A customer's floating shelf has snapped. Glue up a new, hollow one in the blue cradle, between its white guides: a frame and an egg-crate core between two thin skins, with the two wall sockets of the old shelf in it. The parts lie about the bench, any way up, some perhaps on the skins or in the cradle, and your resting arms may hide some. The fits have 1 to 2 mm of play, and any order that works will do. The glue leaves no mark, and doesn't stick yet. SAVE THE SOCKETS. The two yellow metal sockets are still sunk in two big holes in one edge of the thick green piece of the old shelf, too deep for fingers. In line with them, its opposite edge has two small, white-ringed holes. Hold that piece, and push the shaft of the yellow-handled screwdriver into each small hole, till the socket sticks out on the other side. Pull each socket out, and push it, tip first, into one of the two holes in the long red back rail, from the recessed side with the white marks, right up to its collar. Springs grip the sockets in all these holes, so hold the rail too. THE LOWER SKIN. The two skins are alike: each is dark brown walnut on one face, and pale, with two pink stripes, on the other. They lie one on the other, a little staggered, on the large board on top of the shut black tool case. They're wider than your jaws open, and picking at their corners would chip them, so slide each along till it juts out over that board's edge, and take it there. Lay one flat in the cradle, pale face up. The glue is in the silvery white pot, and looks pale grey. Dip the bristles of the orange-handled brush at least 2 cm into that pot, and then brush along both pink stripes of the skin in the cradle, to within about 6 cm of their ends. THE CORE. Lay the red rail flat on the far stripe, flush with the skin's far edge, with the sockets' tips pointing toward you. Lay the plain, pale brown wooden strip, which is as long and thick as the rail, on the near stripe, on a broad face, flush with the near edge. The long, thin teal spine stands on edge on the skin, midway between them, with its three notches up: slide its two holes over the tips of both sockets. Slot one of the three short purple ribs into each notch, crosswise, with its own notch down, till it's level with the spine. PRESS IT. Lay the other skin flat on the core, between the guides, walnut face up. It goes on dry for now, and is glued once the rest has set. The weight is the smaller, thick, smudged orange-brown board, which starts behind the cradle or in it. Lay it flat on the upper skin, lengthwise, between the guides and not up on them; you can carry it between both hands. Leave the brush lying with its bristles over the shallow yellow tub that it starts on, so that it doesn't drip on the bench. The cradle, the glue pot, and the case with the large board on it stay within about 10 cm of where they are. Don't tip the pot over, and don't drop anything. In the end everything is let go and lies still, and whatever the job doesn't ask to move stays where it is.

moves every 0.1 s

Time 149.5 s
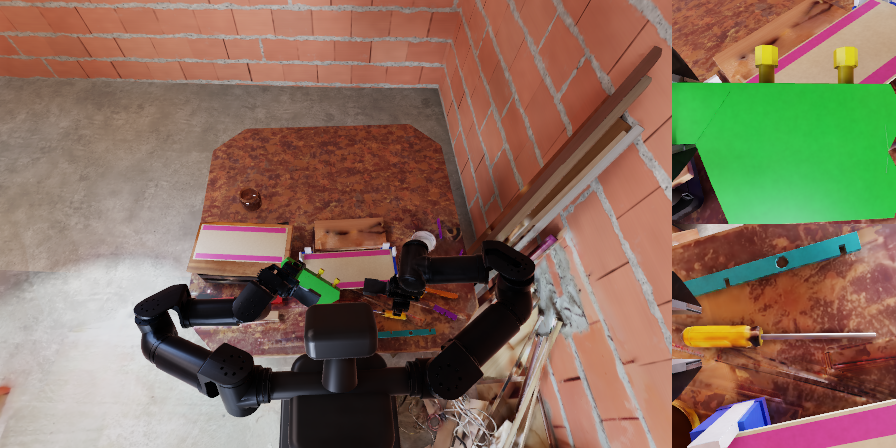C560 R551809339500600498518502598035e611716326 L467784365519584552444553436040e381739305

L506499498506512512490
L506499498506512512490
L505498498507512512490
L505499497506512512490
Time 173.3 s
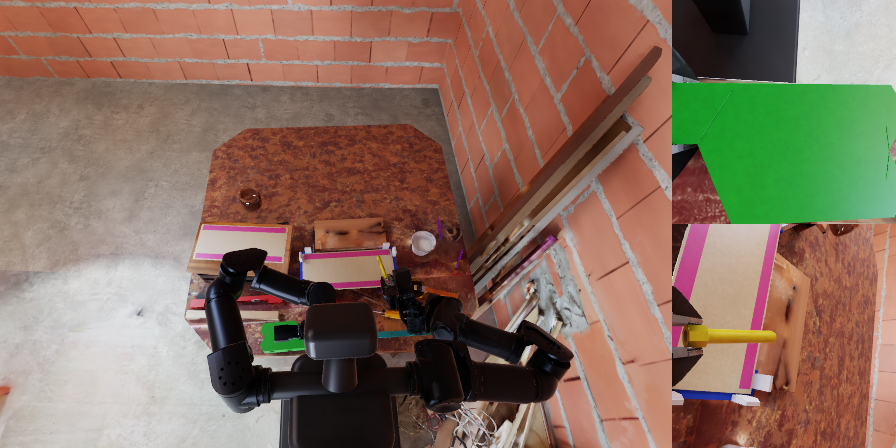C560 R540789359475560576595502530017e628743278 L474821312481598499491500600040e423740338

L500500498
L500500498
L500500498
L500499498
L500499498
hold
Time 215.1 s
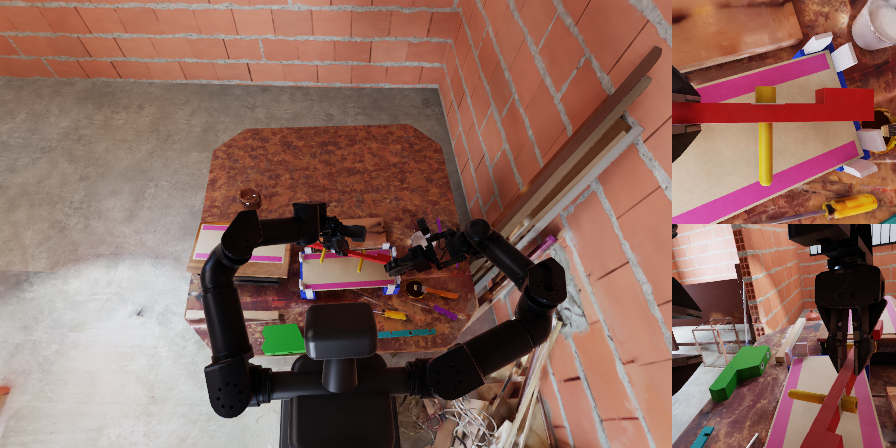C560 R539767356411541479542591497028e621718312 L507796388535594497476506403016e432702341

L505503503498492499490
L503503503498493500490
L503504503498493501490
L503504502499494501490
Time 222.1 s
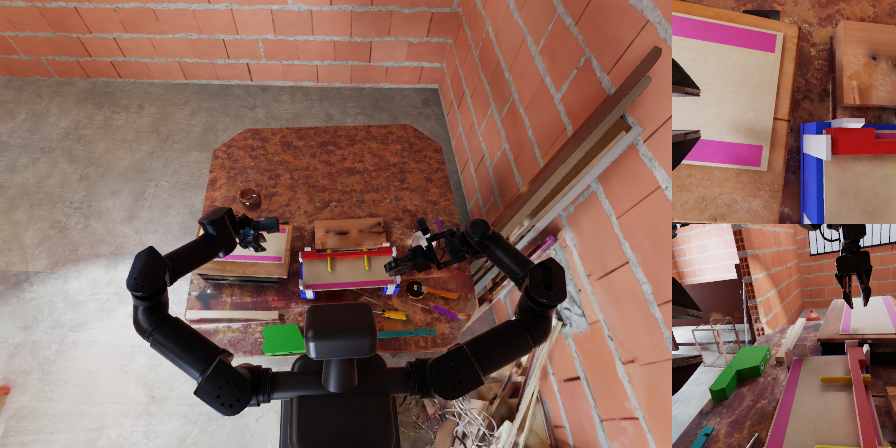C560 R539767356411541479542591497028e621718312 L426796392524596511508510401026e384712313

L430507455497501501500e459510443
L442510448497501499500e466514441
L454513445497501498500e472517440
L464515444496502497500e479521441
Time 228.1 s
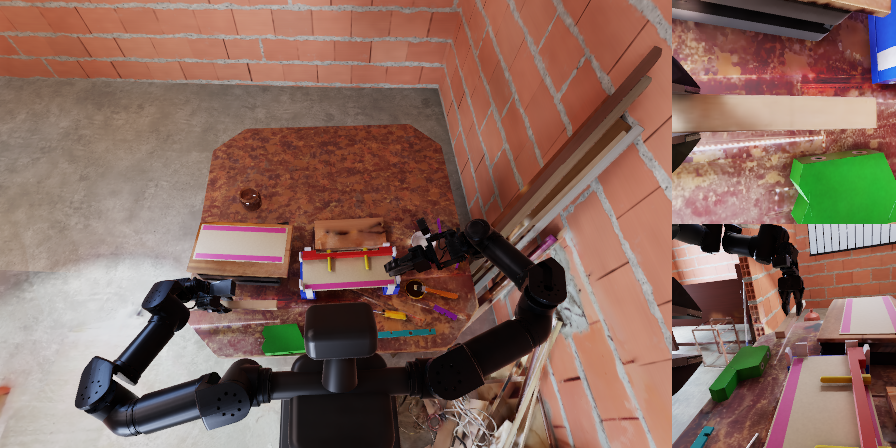C560 R539767356411541479542591497028e621718312 L405807344536593504503503400029e370732261

L529471540506496498490e496477534
L539469542506496498490e498473543
L547468541506496499490e502471548
L552473532504497500490e507471550
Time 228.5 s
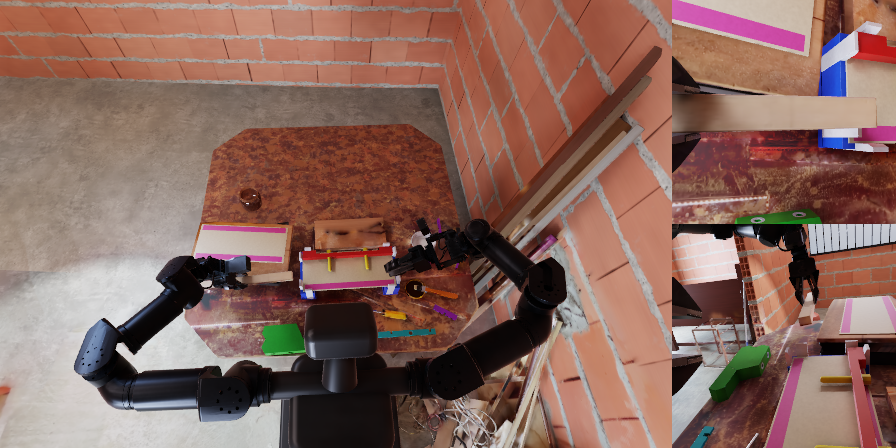C560 R539767356411541479542591497028e621718312 L421794361538591515511511401029e369721277

L554480522502498501490e511474550
L550484513501500503490e514476546
L544490505500501503490e515481540
L533495499499501503490e513487530
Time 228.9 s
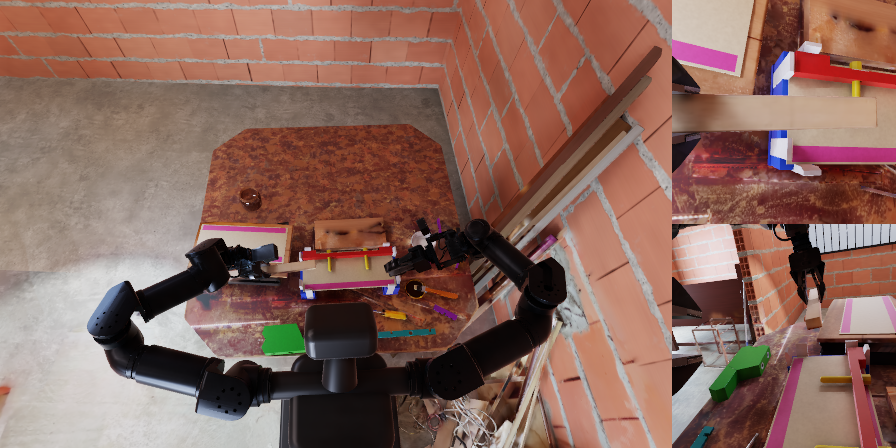C560 R539767356411541479542591497028e621718312 L439789367535592516513512402029e373712294

L520498497499501503490e509493518
L509499498e504497508
L502500499
hold
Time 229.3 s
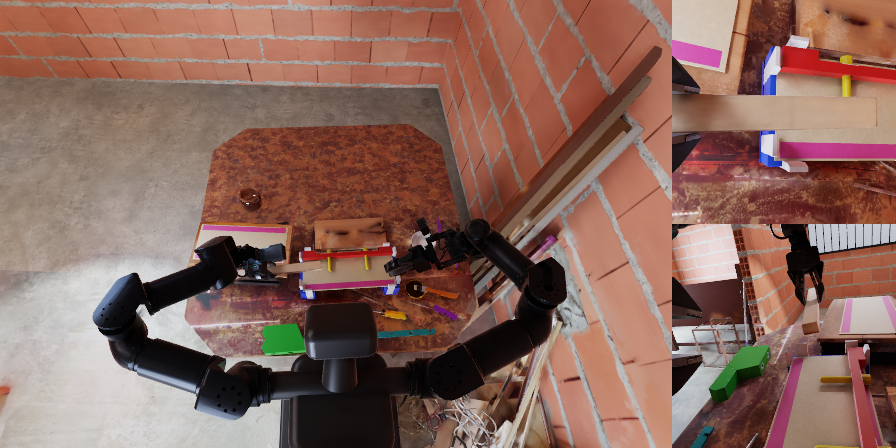C560 R539767356411541479542591497028e621718312 L443788366533593515512512401029e375711299

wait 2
L503501502e502499504
L510503507e508497515
L522505513500500502490e517494528
L535508516e527494541
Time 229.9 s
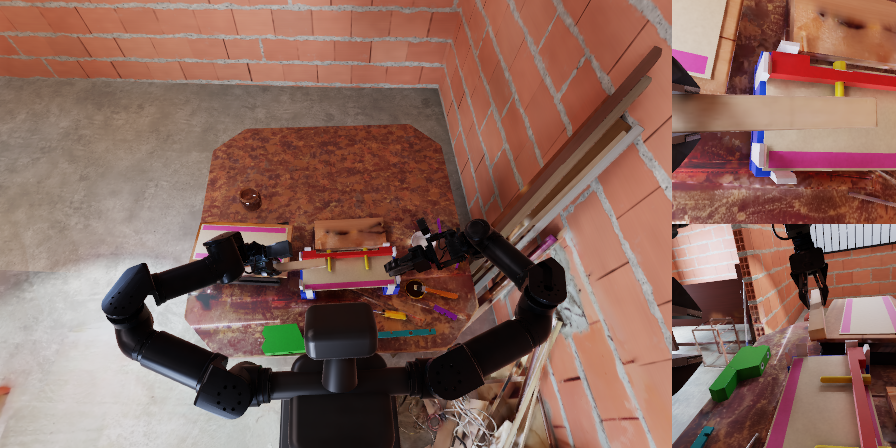C560 R539767356411541479542591497028e621718312 L449790370532593516513512402029e380709307

L550510515498501502490e537496549
L562514510497502502490e547501553
L575515503497503500490e555506551
L582517492496503499490e560511546
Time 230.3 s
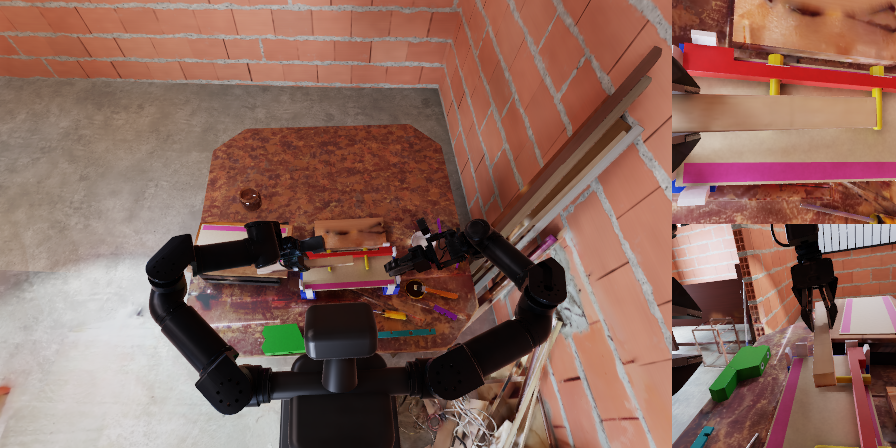C560 R539767356411541479542591497028e621718312 L476795374531594512511508401029e398710327

L583516482495503499490e562516539
L579514474494504498490e559518530
L569510471495504498490e552517521
L553507473496503499490e541515513
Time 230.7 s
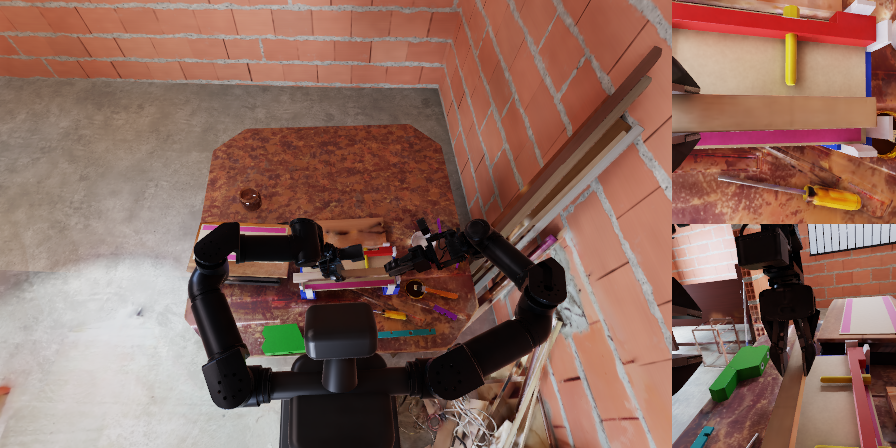C560 R539767356411541479542591497028e621718312 L505800366533594504507502400029e419715340

L533504481497502499490e525510507
L513502492e509504502
L502500499
hold
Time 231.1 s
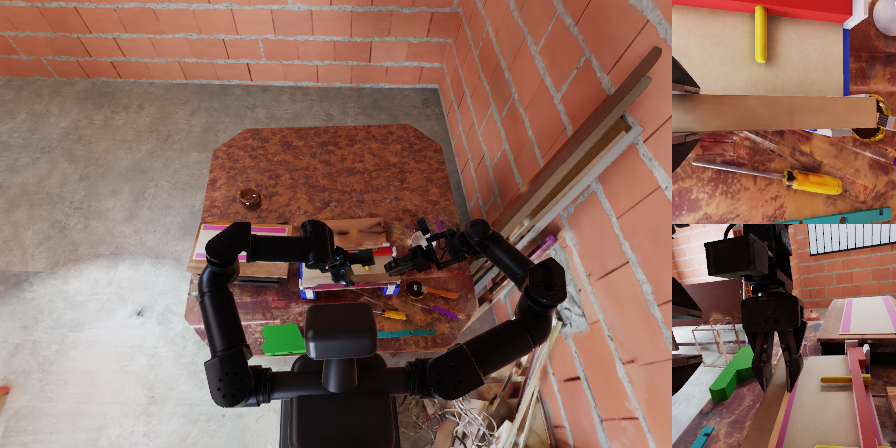C560 R539767356411541479542591497028e621718312 L511800362534594502506500400029e425718341

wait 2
L501504501
L501508502501499500490
L501512500
L500513499
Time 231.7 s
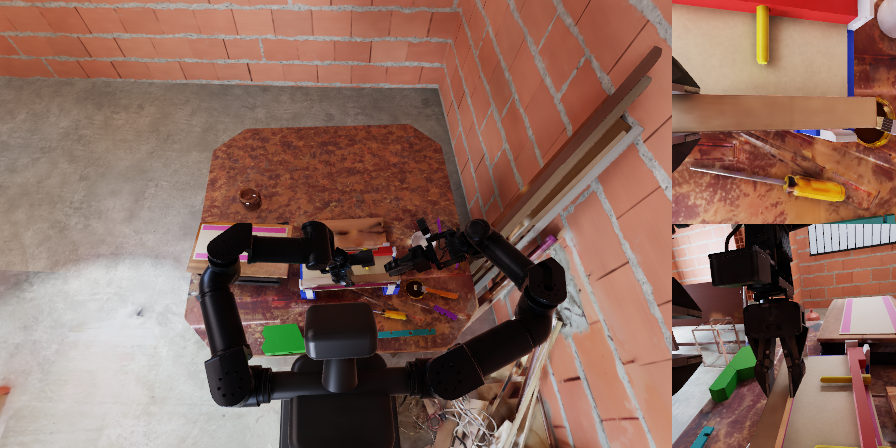C560 R539767356411541479542591497028e621718312 L511803363534594503507501400029e425719342

L500514499
L501514499
L501512498
L501510497
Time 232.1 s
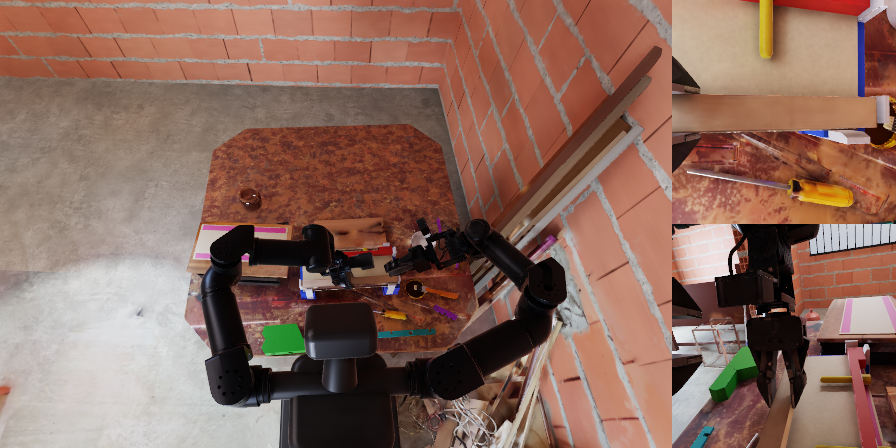C560 R539767356411541479542591497028e621718312 L511808363534594503507501400029e425722342

L501508497
L501505498
L501503498
L501502498
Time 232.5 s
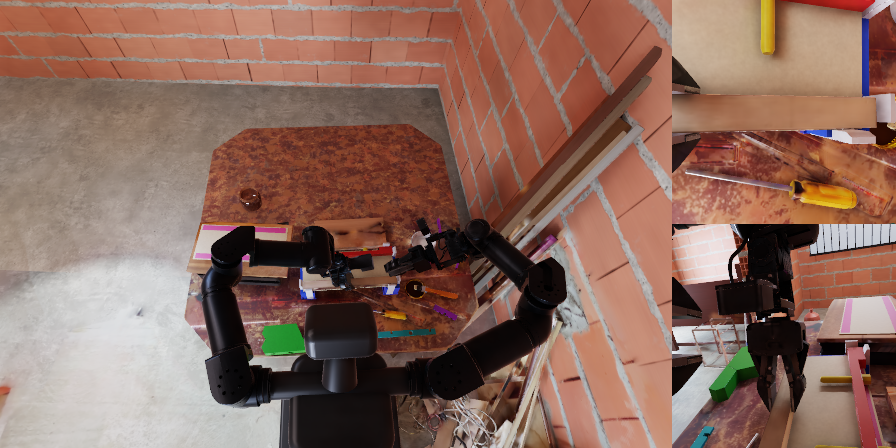C560 R539767356411541479542591497028e621718312 L511810363534594503507501400029e425723342

L501501499
L501501499500500500514
L501501498500500500512
L500501499500500500510
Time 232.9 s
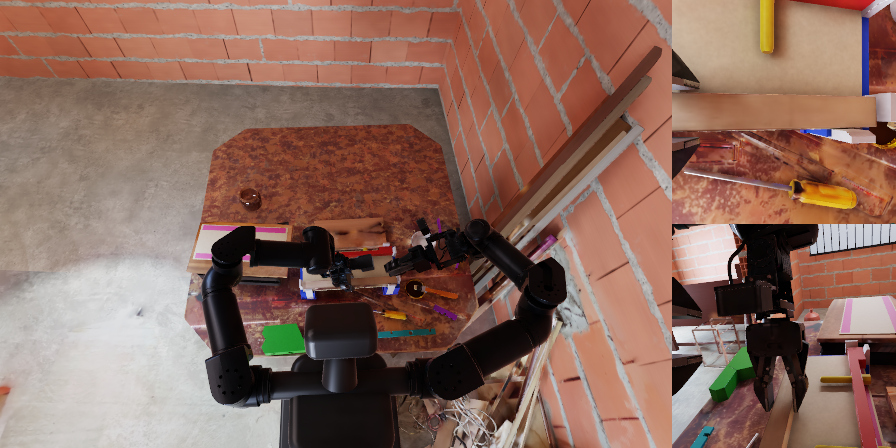C560 R539767356411541479542591497028e621718312 L511810362534594503507501400038e425723342

hold
hold
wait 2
L499494500
L498488500
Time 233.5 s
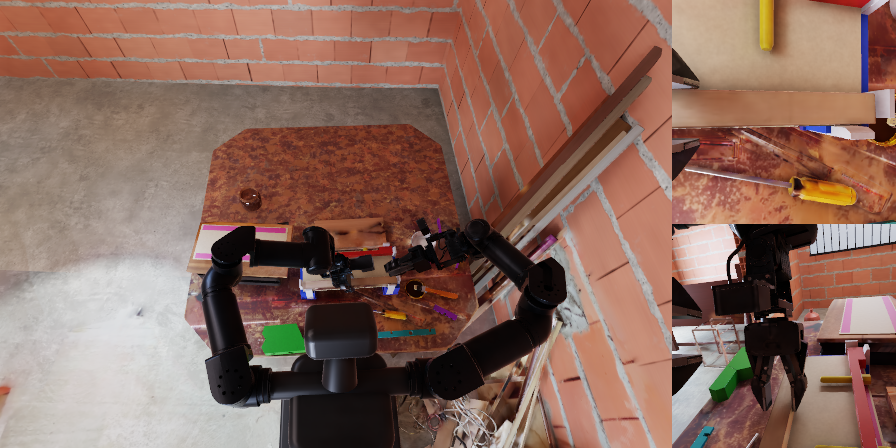C560 R539767356411541479542591497028e621718312 L511809362534594503507500400039e425722342

L497487502
L497486502
L497485501
L497484502
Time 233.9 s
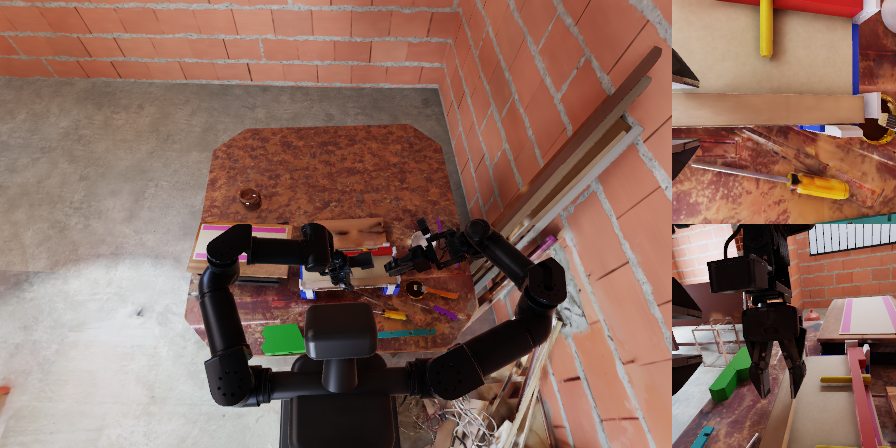C560 R539767356411541479542591497028e621718312 L511803362534594503507501400039e424720341

L497485501
L498491501
L499496502
L498499501
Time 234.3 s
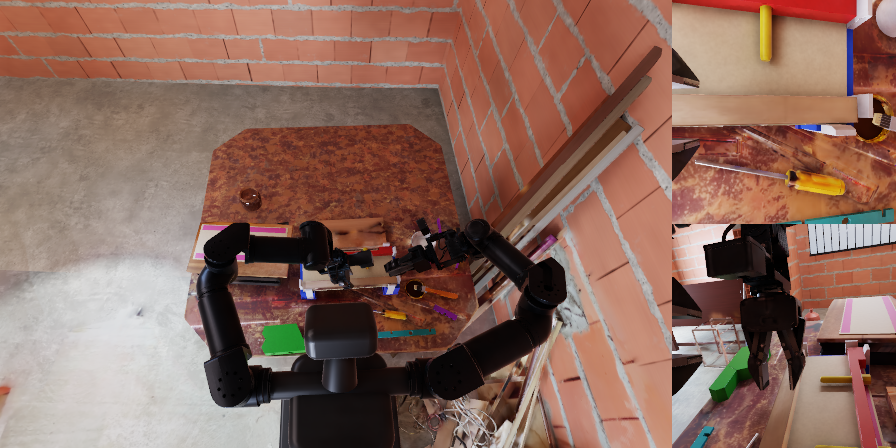C560 R539767356411541479542591497028e621718312 L510801362534594503507501400039e423718341

L498499501
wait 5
R501504497502497499500
R502507495504494497500
R502510491507490495506
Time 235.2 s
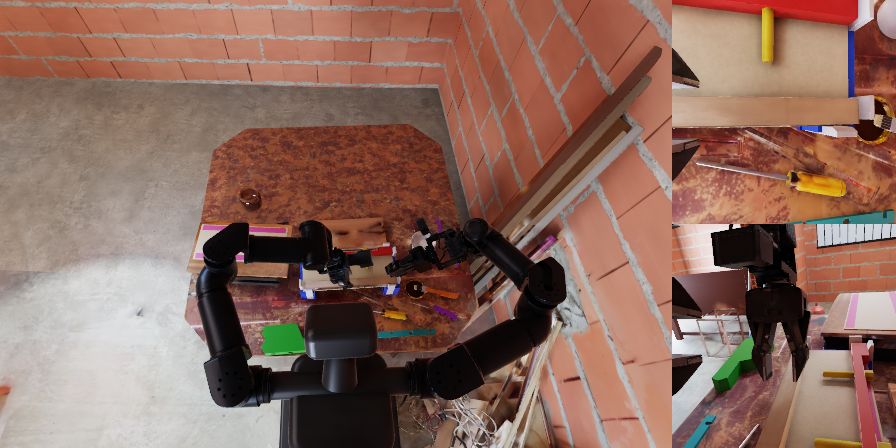C560 R540769355414545476545589504029e621718313 L510800362534594503507501400039e423718341

R502513488509488494506
R502514486509487494507
R502515485509486494500
R502515485510486493505
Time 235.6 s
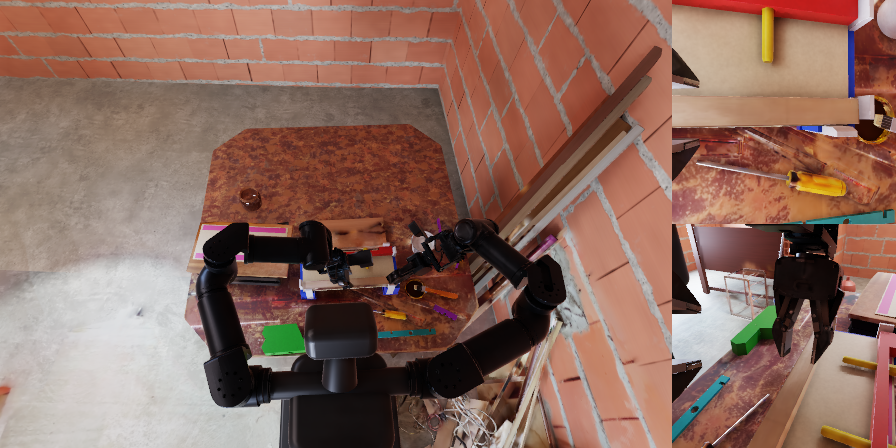C560 R542776350424557469551582526036e621718313 L510800362534594503507501400039e423718341

R502515485510486493500
R503515485510485494505e500493500
R504516485510486493500e500492499
R505515485510486492500
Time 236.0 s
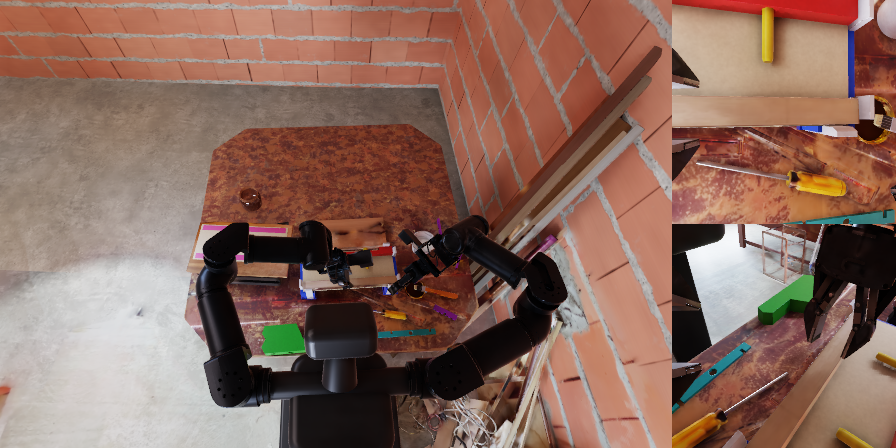C560 R545783344438569464551571548041e621716313 L510800362534594503507501400039e423718341

R504515486510486493500
R503516485510486494500
R504517485510486493500
R504517484510486493500
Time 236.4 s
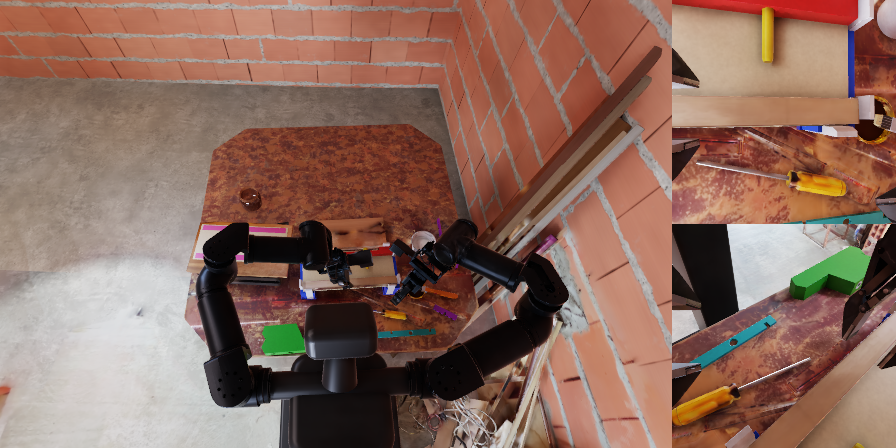C560 R547790339453581465546556569041e621716312 L510800362534594503507501400039e423718341

R504517484510486493500
R505519484510486493500
R505519484510486493500
R505519483509486493500e500497500
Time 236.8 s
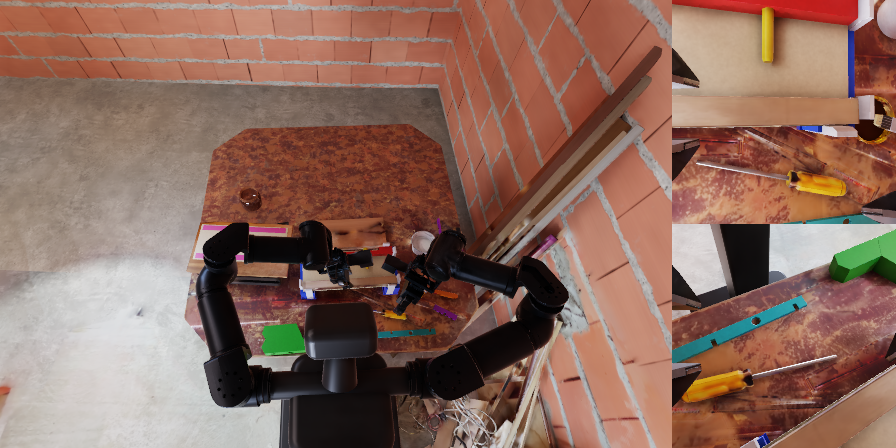C560 R550798334468590471535539585041e622717311 L510800362534594503507501400039e423718341

R504520483509486493500e499497501
R505519485510485493500
R504519485510485493500
R504521483509486493500
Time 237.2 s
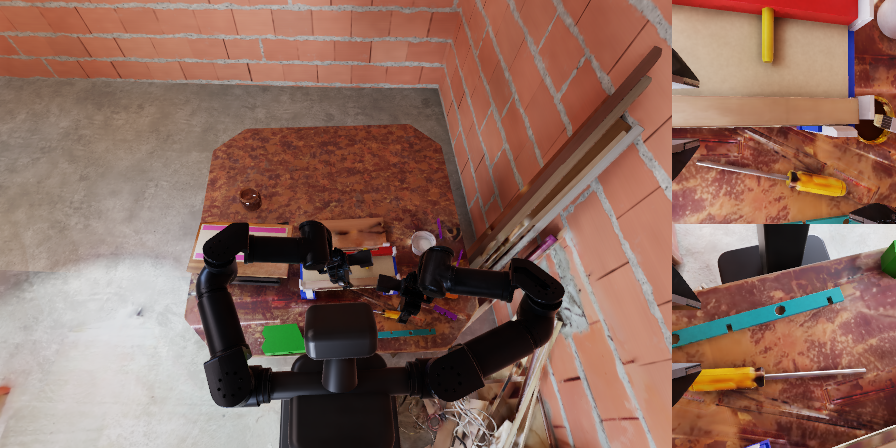C560 R553806330483597482520521596041e622717312 L510800362534594503507501400039e423718341

R505523482508486492500
R504522483507487493500
R503519485506489495500
R503516487505491496500
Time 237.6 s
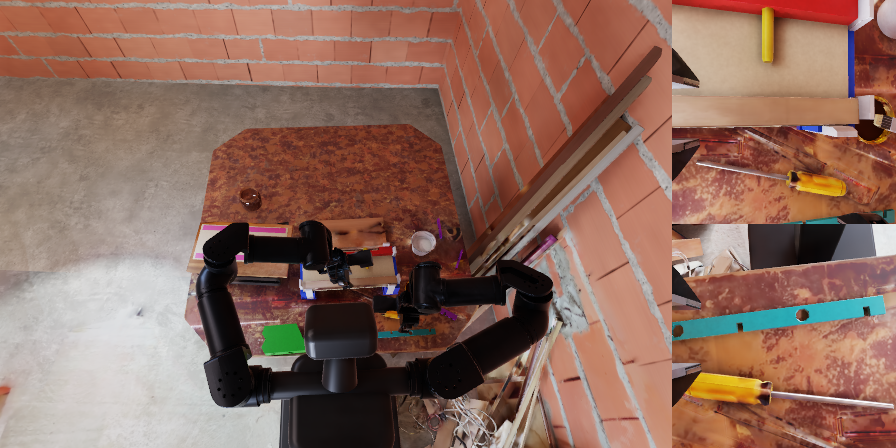C560 R555814325493599493505508600041e620719314 L510800362534594503507501400039e423718341

R501510490502494497500e494498510
R500508492501495497500e493496511
R502507498503496497500
R502507496502496498500
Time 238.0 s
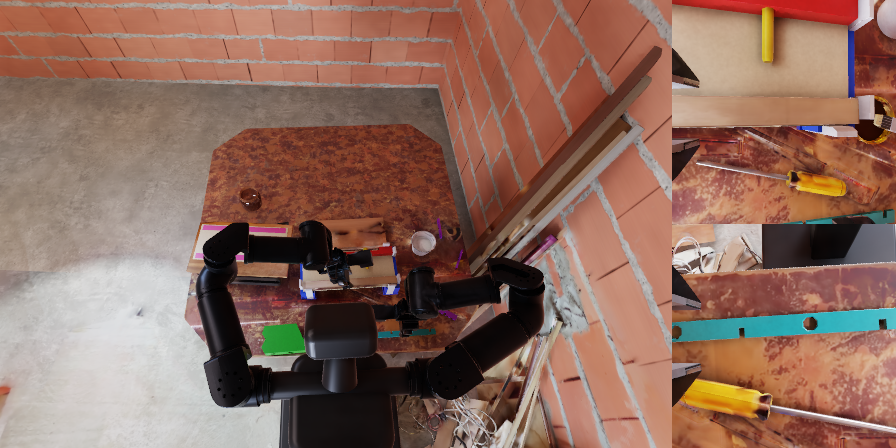C560 R555817323497600496499504600041e618720318 L510800362534594503507501400039e423718341

R501507494501497498500
R501506495501497498500
R500506496501497499500e495496507
R501506496501497499500e494495508
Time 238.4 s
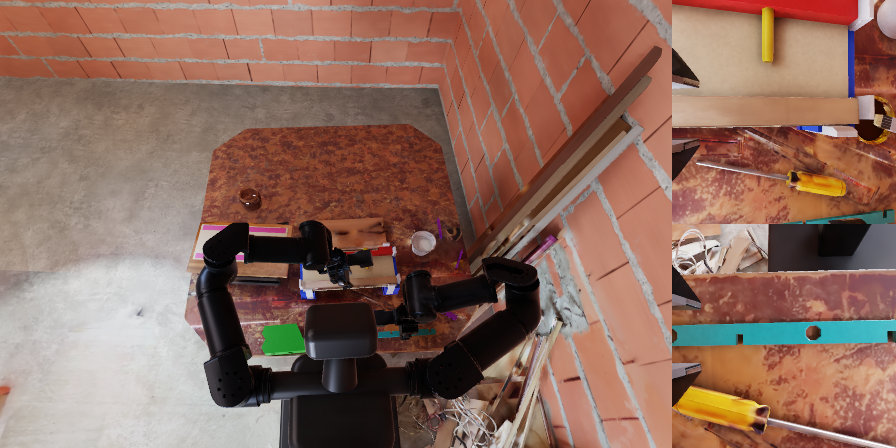C560 R556820322499600498495502600041e616720319 L510800362534594503507501400039e423718341

R502504498501497498500
R501502500
R500501499
R500501498
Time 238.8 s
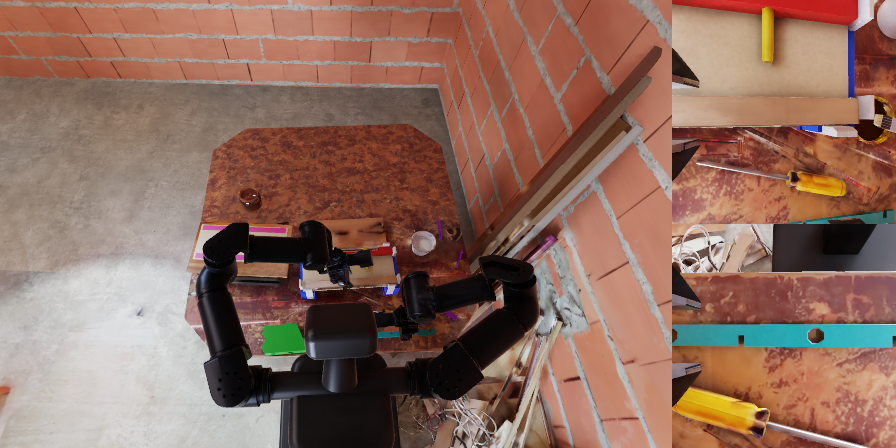C560 R556821322500600500494500600041e615719321 L510800362534594503507501400039e423718341

hold
hold
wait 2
R500508500
R500516500
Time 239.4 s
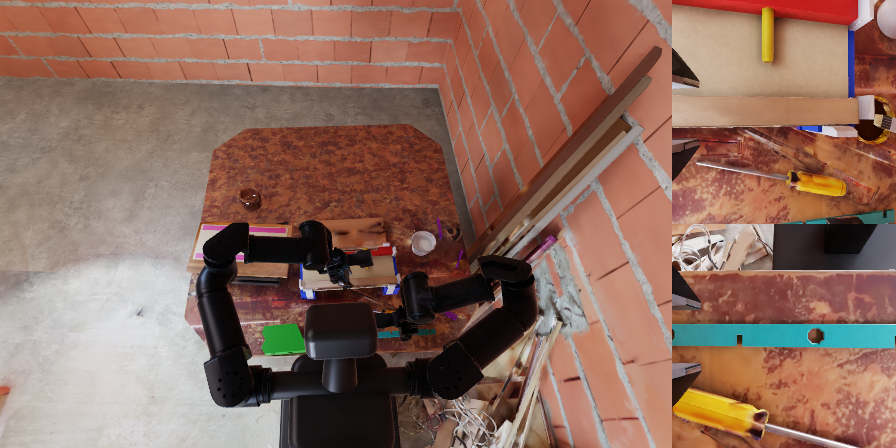C560 R556822322500600500493500600041e615720321 L510800362534594503507501400039e423718341

R500519498
R501518497
R501516498
R500514498
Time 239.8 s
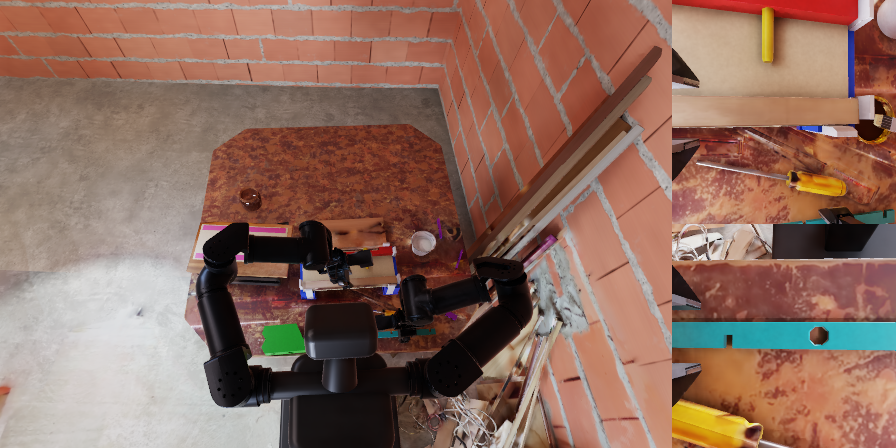C560 R556829322500600500493500600041e613724323 L510800362534594503507501400039e423718341

R500508498500501501460
R500503498500501501460
R501501499499501500471e499497502
R500500499500500500480e498497503
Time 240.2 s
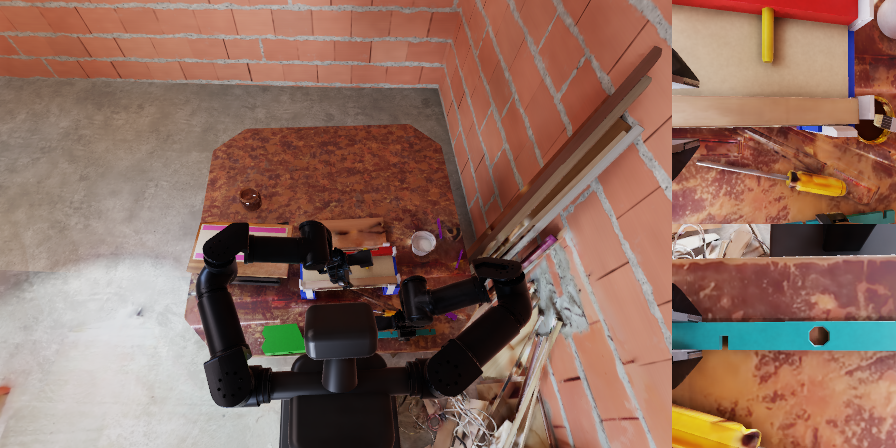C560 R556831321500600499494501600020e613724323 L510800362534594503507501400039e423718341

R500500500500500500480
R500500500500500500480
R500492500
R500484500
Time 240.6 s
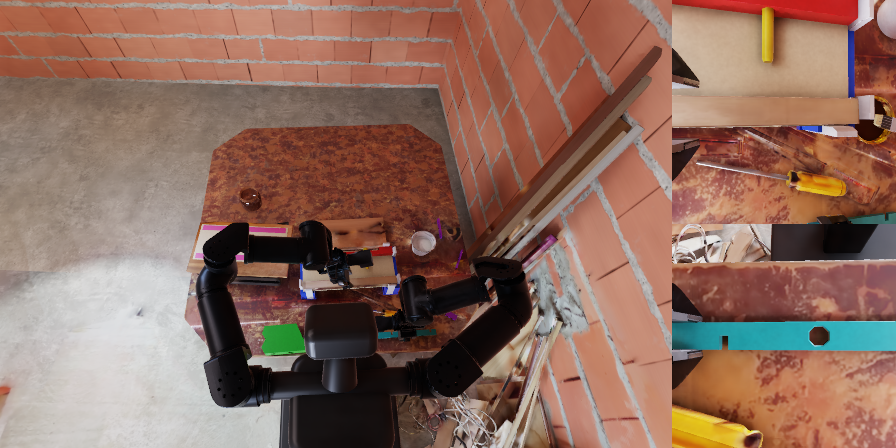C560 R556829321500600499494501600020e613723323 L510800362534594503507501400039e423718341

R499476502
R499471503
R499481504
R499493505
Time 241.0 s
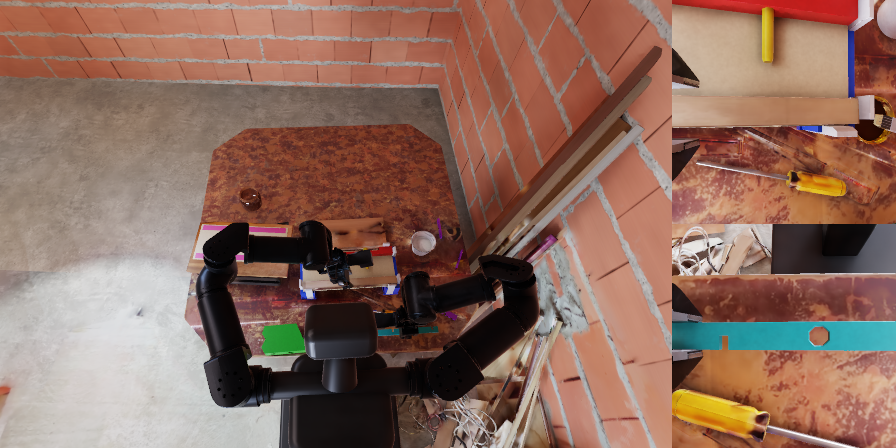C560 R556821321500600499494501600020e615719321 L510800362534594503507501400039e423718341

hold
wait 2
R493491509501498501490e497495504
R475470529504494504490e490484511
R455443548508488506490e483471518
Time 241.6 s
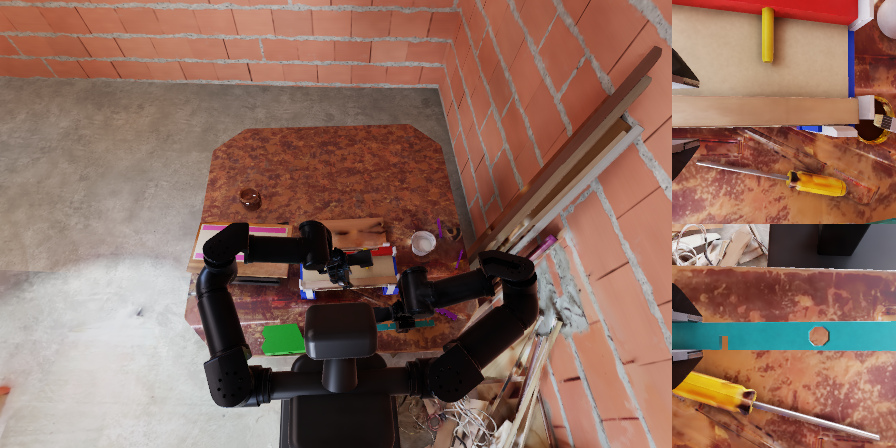C560 R550813327497600500489499599020e613714323 L510800362534594503507501400039e423718341

R446425551510485507490e478462519
R449426540510485506490e479462514
R466447524508489503490e484473509
R485476510505495501490e492487504
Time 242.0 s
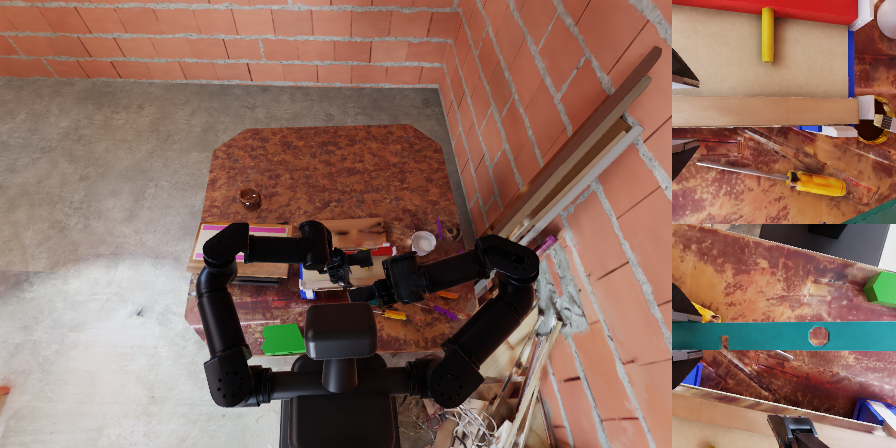C560 R533789340489599509473488596020e606703328 L510800362534594503507501400039e423718341

R496494502
hold
hold
hold
L500499498496499498500
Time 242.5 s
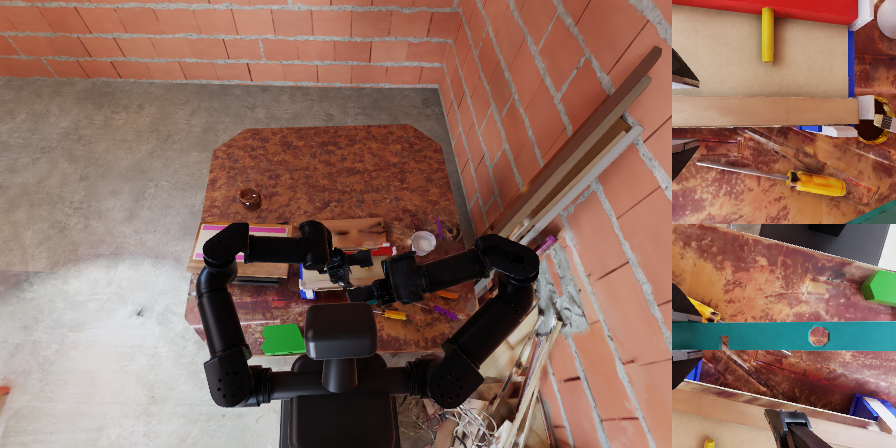C560 R532788340489599510472487595020e606702328 L510800362534594502507500400039e423718341

L500498497493497497500
L500496497489495496494
L501495494486495496494
L500495495485494495492
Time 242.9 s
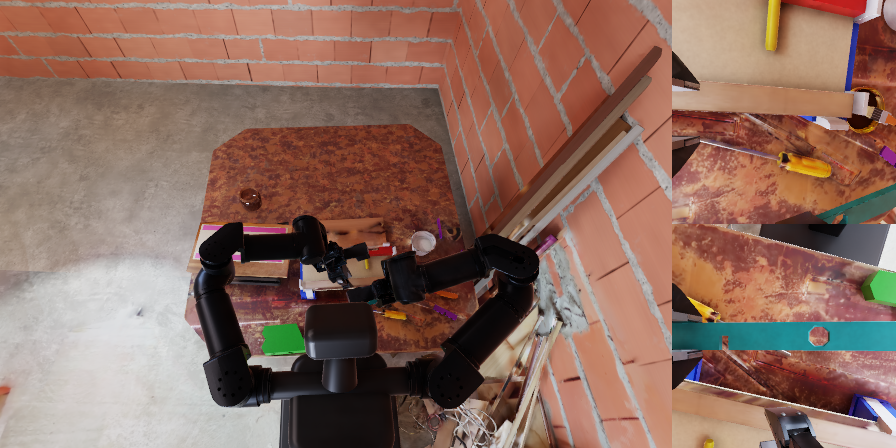C560 R532788340489599510472487595020e606702328 L510798359540591488512482402034e421719340

L500495494484494495495
L500495495484493495494
L500494494484493494500
L499494494483494494494
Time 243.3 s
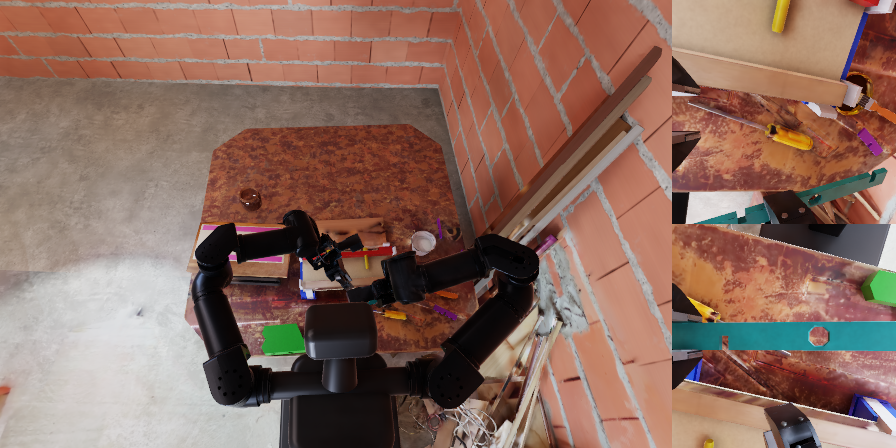C560 R532788340489599510472487595020e606702328 L510796356549582471518458411027e418721340

L499495495483494495500
L500495495484493495500
L499495494484493495500
L499495493483494495500
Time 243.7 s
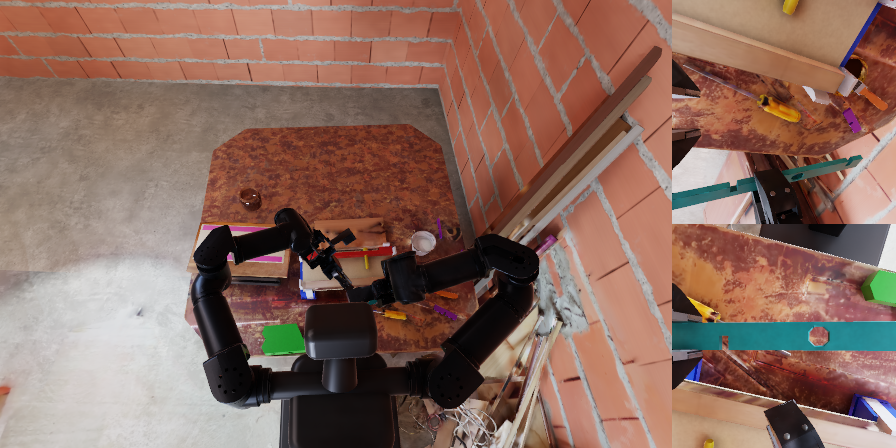C560 R532788340489599510472487595020e606702328 L510793353559568457520436426024e417725339

L499495493483494495500
L500496493484494495500
L500496493483494495500
L500496492483494495500
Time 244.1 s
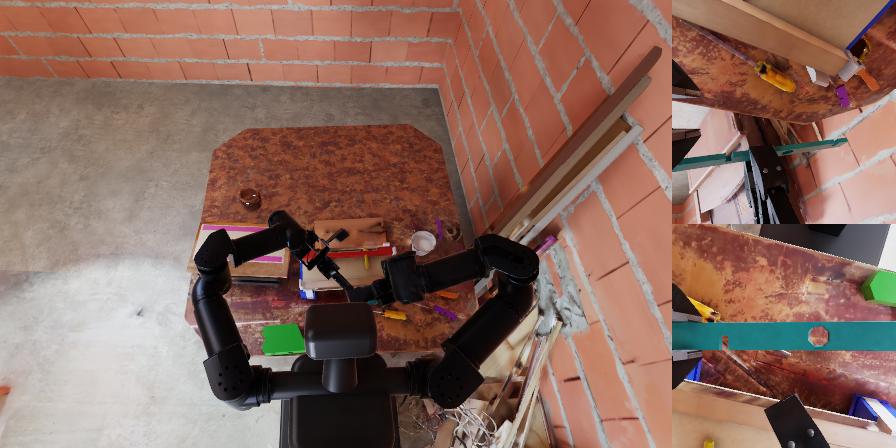C560 R532788340489599510472487595020e606702328 L510790349568551448519418446024e416729338

L500496493483493496500
L500496492483493496500
L501496492483494495500
L501498493487496496500
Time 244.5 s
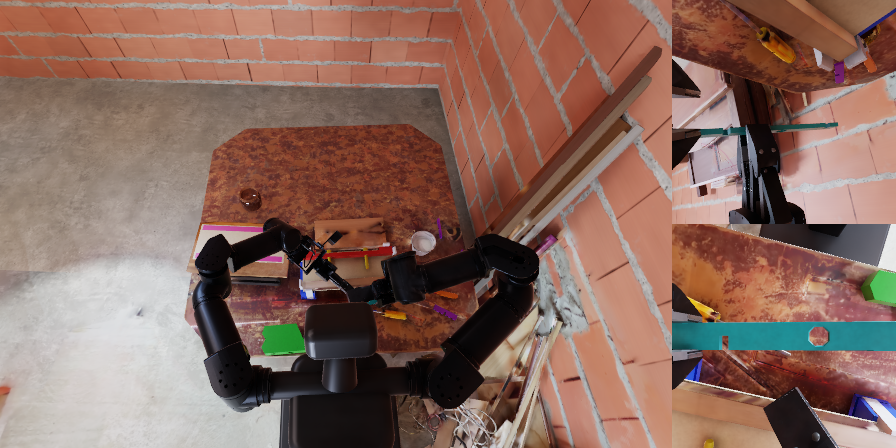C560 R532788340489599510472487595020e606702328 L511787346576532444516407468024e415734337

L501501495492497498500
L501500496494498499500
L500500497495498499500
L501500497495498499500
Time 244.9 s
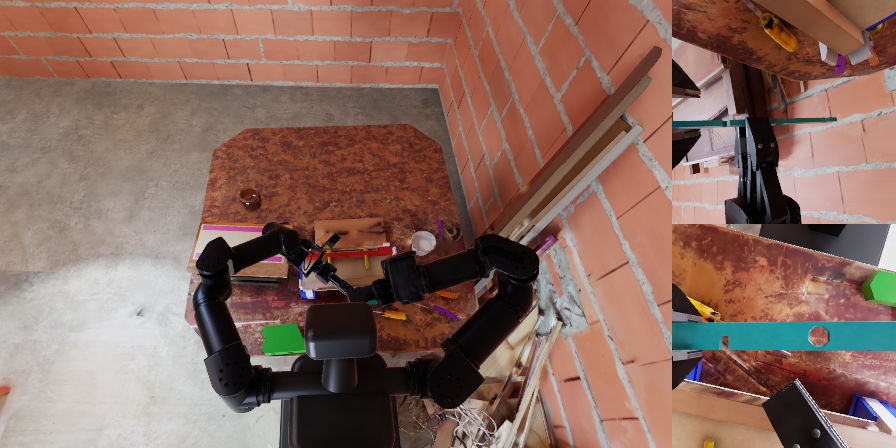C560 R532788340489599510472487595020e606702328 L511786345579525444514404476024e415736336

L500500497495498499500
L501501496495498499500
L501501496495498499500
L501501497495498499500
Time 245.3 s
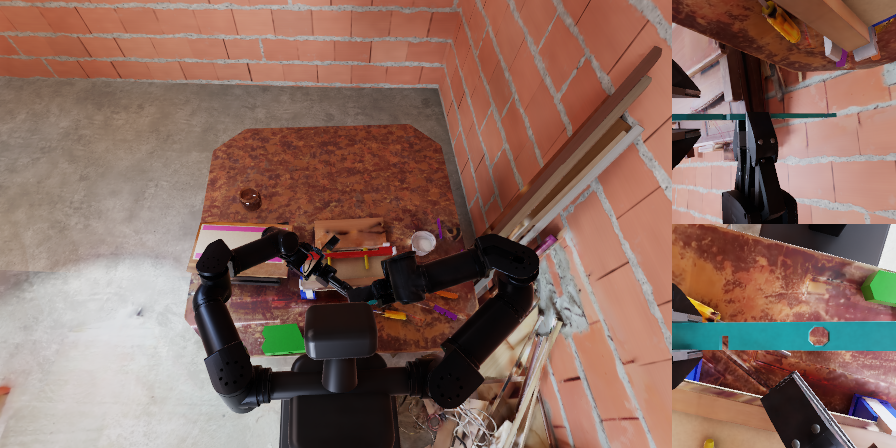C560 R532788340489599510472487595020e606702328 L512785343581520445513402484024e414738335

L501501497496498499500
L501501497496499499500
L502501497496499498500
L502501497496499499500
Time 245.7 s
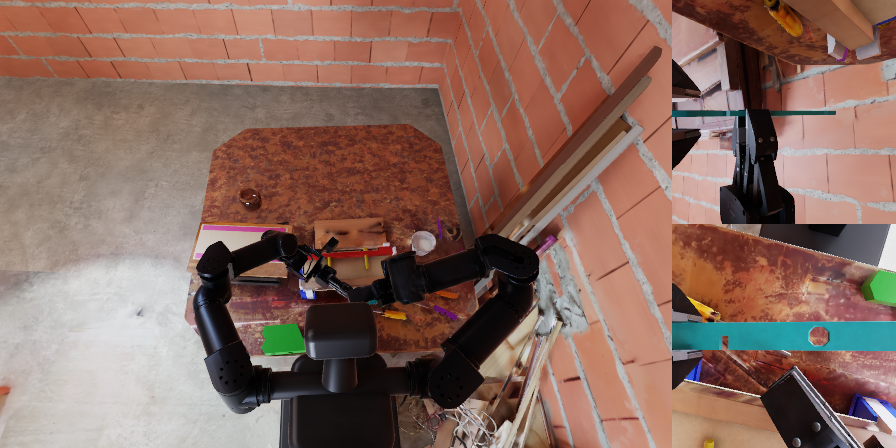C560 R532788340489599510472487595020e606702328 L512785342583515446511401489024e414740335

L502501497
L501501499
hold
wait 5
L505501496
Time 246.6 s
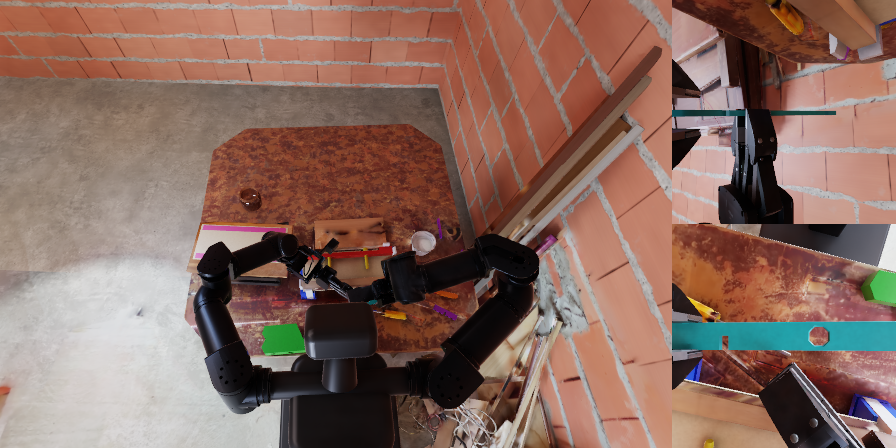C560 R532788340489599510472487595020e606702328 L513785342583514446511401491024e414740335

L510502493
L510502493
L509502494
Re498491499 L510502494
